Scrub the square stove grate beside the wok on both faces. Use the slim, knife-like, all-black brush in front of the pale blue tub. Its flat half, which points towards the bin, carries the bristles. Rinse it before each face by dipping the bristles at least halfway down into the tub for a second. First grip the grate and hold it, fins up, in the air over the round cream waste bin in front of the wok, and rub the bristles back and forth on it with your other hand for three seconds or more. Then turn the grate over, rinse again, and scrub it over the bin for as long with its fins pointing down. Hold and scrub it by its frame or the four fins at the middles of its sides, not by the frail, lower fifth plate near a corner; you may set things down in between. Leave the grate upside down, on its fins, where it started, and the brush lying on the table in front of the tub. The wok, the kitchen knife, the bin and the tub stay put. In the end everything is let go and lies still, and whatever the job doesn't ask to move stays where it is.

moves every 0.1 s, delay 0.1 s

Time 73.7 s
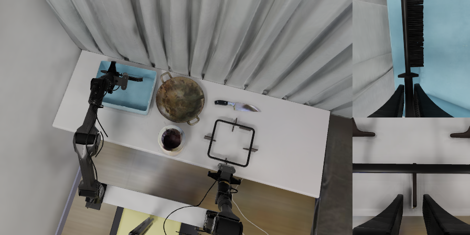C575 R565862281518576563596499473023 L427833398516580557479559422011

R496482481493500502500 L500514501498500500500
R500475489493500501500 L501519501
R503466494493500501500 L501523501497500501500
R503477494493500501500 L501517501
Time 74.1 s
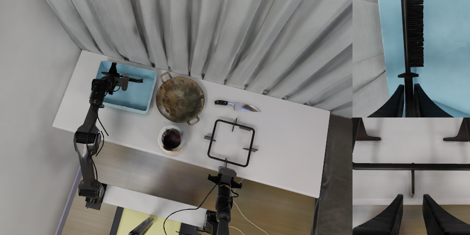C575 R565852277518577562596500472023 L427838398516582556479558421011

R510487503491500501500 L501517500
R519493513490501501500 L500518500498500500500
R525491522490501501500 L500521501498500501500
R518497515491500502500 L500517500
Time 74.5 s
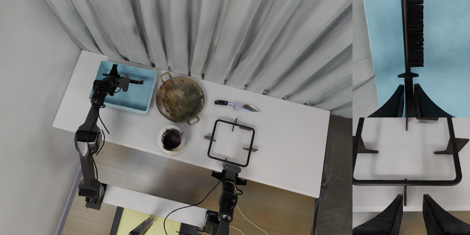C575 R571844282520579558596497472023 L427845398515583554479556420011

R519503513491500503540 L500518500497500501500
R523506515491500503540 L500518500
R528506520491499504538 L500521500497500500500
R520505514493499504519 L501515501
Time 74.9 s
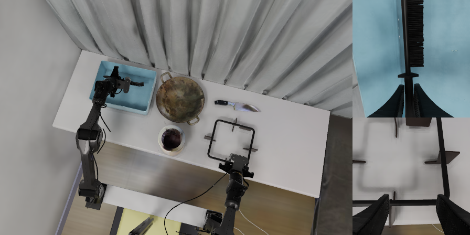C575 R578844288520582554596495471062 L426851398514585551479553418011

R520507513494499504508 L501516500498501501500
R523509513494498504500 L501518500498501501500
R527509515494498505500 L501519501
R520507511495498505500 L501515500498500500500
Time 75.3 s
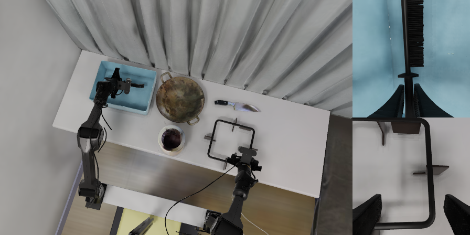C575 R590846296520584550596495471075 L426857398514586549478551417011

R515507508496498505500 L501511499
R512507506496498505500 L501507499
R511506505497498505500 L502504500
R507504503498498505500 L502503500499501500500
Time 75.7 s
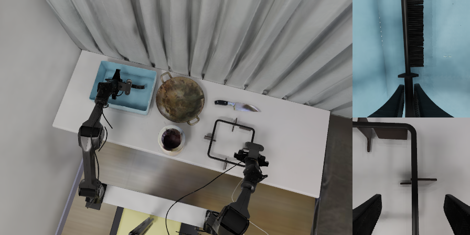C575 R596848299519585549596495471075 L426861398513587548478550416011

R504502502498498505500 L502503499
R501501501498498505500 L502501499
R500500501498498505500 L502500500
R499500500498498505500
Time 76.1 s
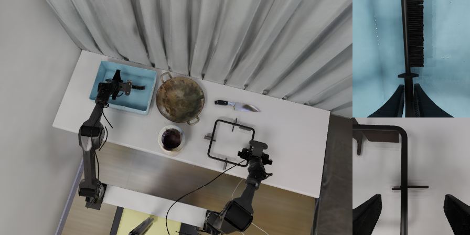C575 R601850301519586548596495472075 L426863398513587548478549416011

R498499500499498505500 L502500500
R498499500499498505500 L502500500
R496498500499498505500
R493497499499498505500 L502499500
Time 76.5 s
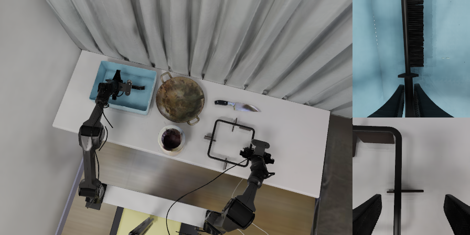C575 R603851302519586548596495472075 L426863398513587548478549416011

R491496498499498505500 L502499499
R490495497499498505500 L502499499
R490495497499498505500 L501498499
R490495497499498505500 L501498499
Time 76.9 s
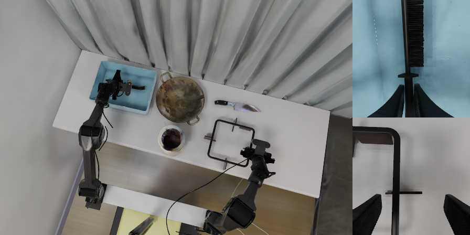C575 R604851302518586548596495472075 L426863398514587548478550416011

R491496497499498505500
R493496498500499503500
R496496499
R498498499
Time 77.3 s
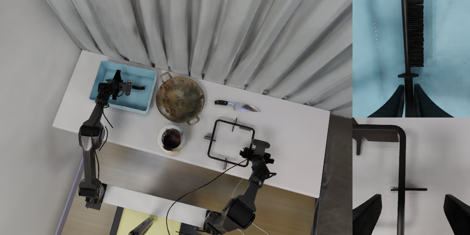C575 R602850302515587548596499473075 L426863398514587548478550416011

hold
hold
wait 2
R501510502
R503518504
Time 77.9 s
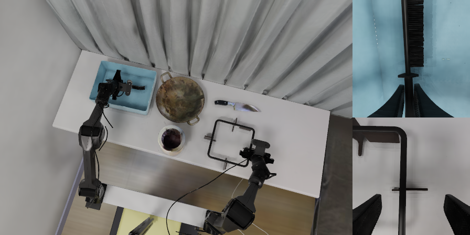C575 R601850302514587548596499473075 L426863398514587548477549416011

R504523505499500501500
R503519503
R502516504
R503514505
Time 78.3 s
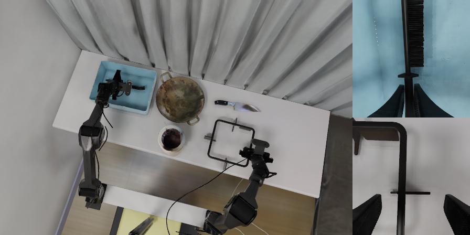C575 R602855303513587548596500474075 L426863398514587547477549416011

R503513506
R502512506
R501509507
R501509507
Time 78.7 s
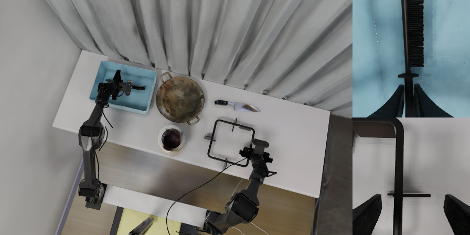C575 R603859304513587547596500473075 L426863398514587547477549416011

R502509508
R501507507
R500504506501499499460
R499503505501499499460
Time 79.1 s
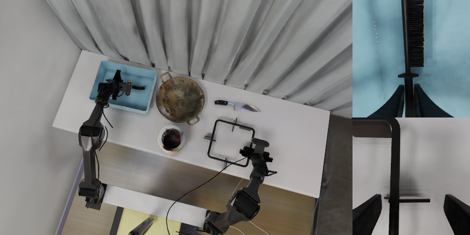C575 R604861305513587547596500472069 L426863398514587547477549416011

R499502504500499500460
R499503502500499500460
R499503502499500500460
R499503502499499500460
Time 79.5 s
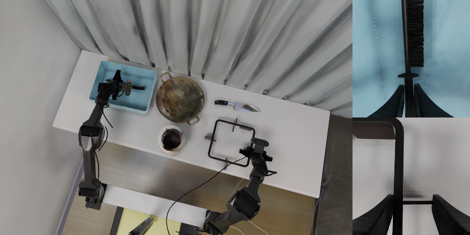C575 R604860306513587548596500473046 L426863398514587547477549416011

R499502502
R500502501
R500502500
R499502499
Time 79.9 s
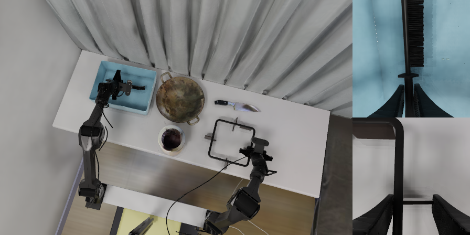C575 R604860306513587548596500473046 L426863398514587547477549416011

R499502499
R499502499
hold
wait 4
R499493499 L500489500501500500490
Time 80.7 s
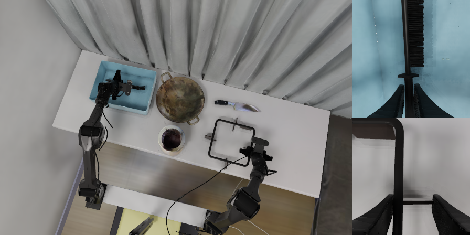C575 R604860306513587548596500473046 L426863398514587547477549416011

R499485499 L500477500502500500490
R498469499 L500455499505500499490
R497454500501498500490 L500439499507499498490
R497440504503496500490 L499429499510499498490
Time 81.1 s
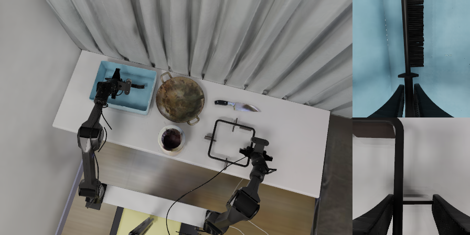C575 R603859305512589545597499474046 L427854398514586550477552418011

R499430510505496500490 L497428498511498498490
R501424514507497499490 L493430495515496498490
R500423514508497500490 L490434490519495497490
R496425513508497500490 L487441485523494497490
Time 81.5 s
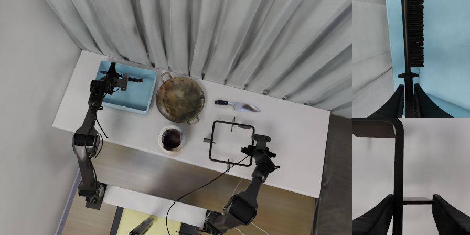C575 R602846306508590543599499484046 L426830396516578560480562425011

R492426512507496501490 L486445483526494497490
R485428512507496501490 L486448478527494497490
R478429512508496501490 L487449475528495497490
R472438512508497501490 L488456474526496497490
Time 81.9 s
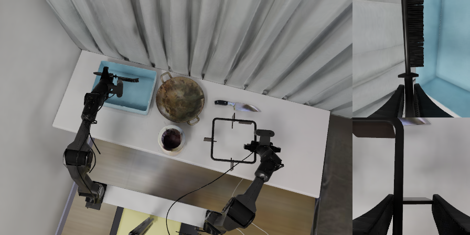C575 R600829309505590544600499492046 L423811385515558580486581443011

R468445511508497501490 L490462475525497497490
R469451511508498502490 L491468478522497497490
R469456510509498502490 L495473477521499497490
R467459511509498502490 L500475475520500496490
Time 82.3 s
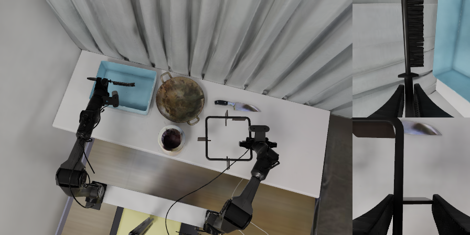C575 R592821311502590544600499498046 L421801375514541590489591460011

R466461511509498501490 L503477472520501496490
R475464509509499501490 L504484485515502497490
R475467509509500502490 L511487485514504497490
R472468509509499502490 L517490482514506497490
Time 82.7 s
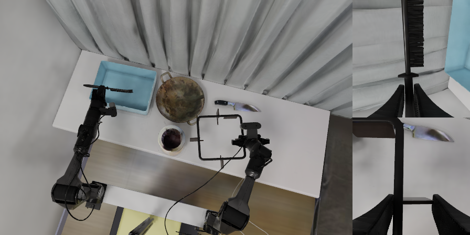C575 R584818313499590544600499503046 L421794364516526595492597475011

R468469510510499502490 L523490475515508496490
R473469509510500502490 L518492485512506497490
R473472509509500503490 L523493487510507497490
R472473510509500503490 L529496485510509497490
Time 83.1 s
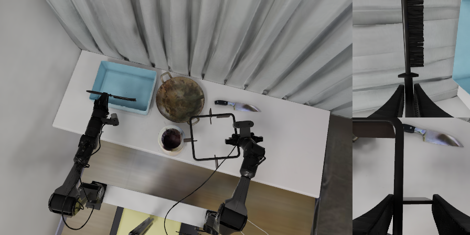C575 R576817315497590544600499508046 L426791355522514596493599487011

R469474511509499502490 L534497481510511497490
R475474509510500502490 L526498489508508497490
R474474510510500503490 L528499491506509497490
R471474511510500503490 L533501490505511498490
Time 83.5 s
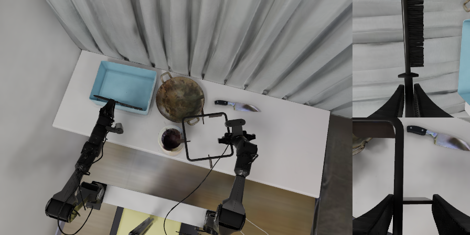C575 R567817316495590544599499512046 L434790347532507594494600495011

R469473512510500503490 L540502486505513497490
R475473511510500503490 L531503492504510498490
R474473510510500503490 L533503493503510498490
R472473511510500503490 L536504491503511498490
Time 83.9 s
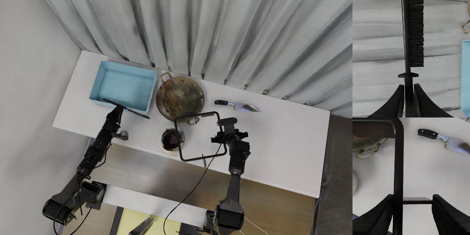C575 R559817318494590544599499516046 L444789341543504590495600498011

R469473512511500504490 L543505488503513498490
R476473511511500504490 L533504493502510498490
R475473512510500504490 L532504493502509499490
R475473512510500504490 L531505492501509499490
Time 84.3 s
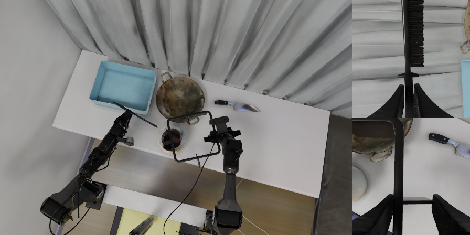C575 R551817320492589544598499521046 L455790334555502584496600500011

R476473512510501504490 L533506491501510499490
R478472513510501504490 L529506493501509499490
R482471513510501504490 L525506495501507498490
R485471513511502504490 L522506497501506498490
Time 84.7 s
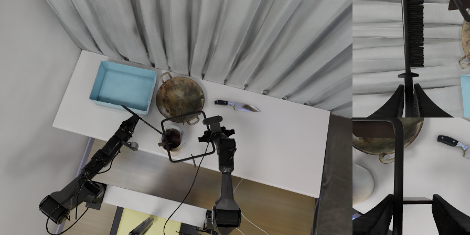C575 R545818320491590543597499524046 L462790330562502579495600501011

R487471512511502504490 L519506499501505499490
R489471512511502505490 L517506501501504499490
R491471511510503505490 L515506502501503499490
R491471511510503505490 L515506502501503499490
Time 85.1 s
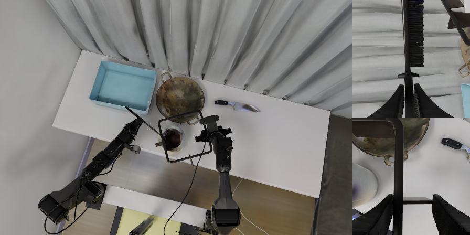C575 R542818321490590543597499525046 L466790326566502575496600501011

R489470511511502505490 L515506503501503499490
R489470511511502504490 L515506503501503499490
R492470511511502504490 L512506505
R495470511510503504490 L510506506
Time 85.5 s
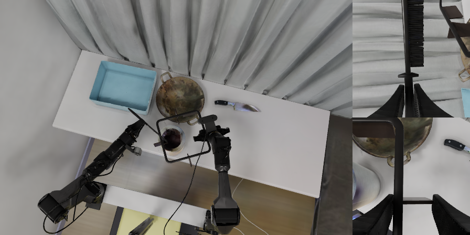C575 R540818321490590543597499526046 L468790325568502573496600501011

R496470511510503505490 L509506508
R496469510510503505490 L509506508
R497470509510504505490 L509506508
R497470508510504505490 L508506508
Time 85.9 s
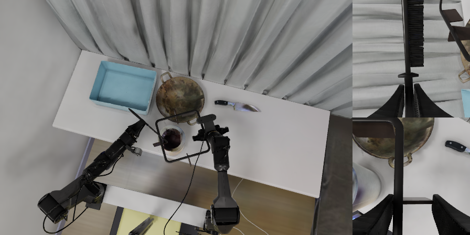C575 R539818322489589544596499526046 L468790324568502573496600501011

R497473507509503504490 L507505507
R497479505507502503490 L505503505
R499487503505501502490 L503500503
R499495502 L501499501
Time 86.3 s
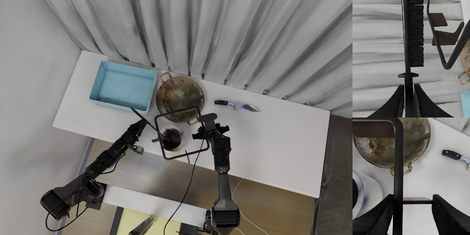C575 R538811324488585551597500524046 L470792326568502573496600502011

L501498501
L500498500
hold
hold
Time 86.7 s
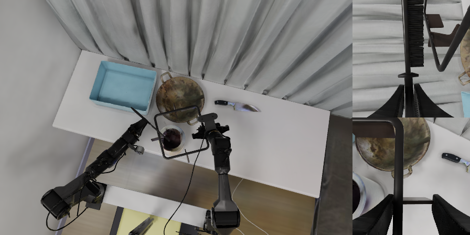C575 R538811324488585552597500524046 L470792326569501573497600502011

hold
R501502500
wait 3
L502513500
L504526501500501500490
L499530504500499500490
L493530507499497501490
L488521510499496501490
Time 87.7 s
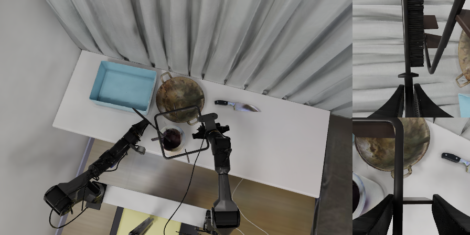C575 R538811324488585552597500523046 L471798327569500572497600502011

L485514512500495501490
L492509504500497501490
L502507495499501501490
L512507486499505501490
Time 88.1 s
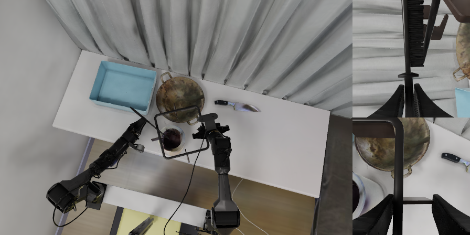C575 R538811324488585552597500524046 L469800329566500575498600502011

L519507480499508501490
L518507480499508501490
L515506483499506501490
L505507493499502501490
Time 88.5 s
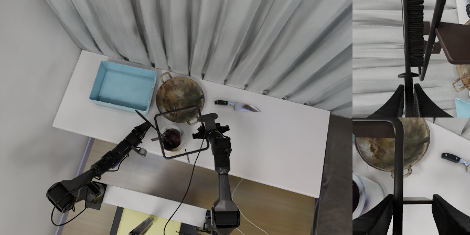C575 R538811324488585552597500524046 L474801325572500570498600503011

L496507502499499501490
L484507513499494501490
L477507519499491501490
L477507518499491501490
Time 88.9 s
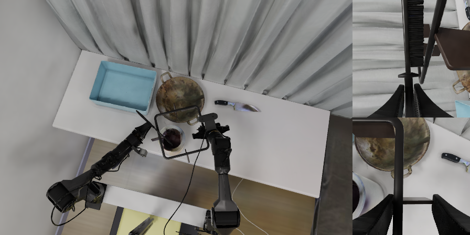C575 R538811324488585552597500524046 L473801325571500570498600503011

L480507515499493501490
L491507505499497501490
L501507497499501501490
L512507487499505501490
